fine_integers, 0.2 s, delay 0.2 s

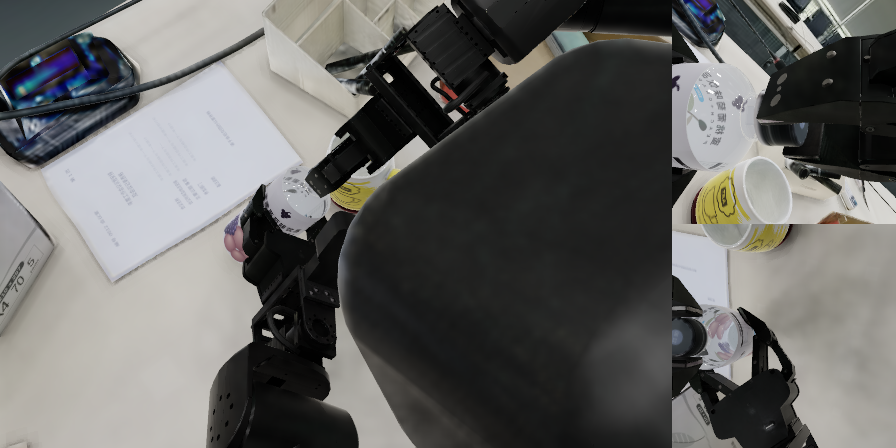R 401 -124 208, 28 46 -84, -28 88 39, 31. L 433 -85 129, 80 -50 -34, -60 -59 -53, 66. Camera 73 119 944, 34 -26 -90, -61 -79 0
40060,-12380,20848,-2989,27052,6354,3104,43310,-8464,12905,-21279,14039,-17954,6572

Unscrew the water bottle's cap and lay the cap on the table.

40016,-12454,21271,-4217,26673,6034,0,43358,-8255,12864,-21278,14024,-17905,2483
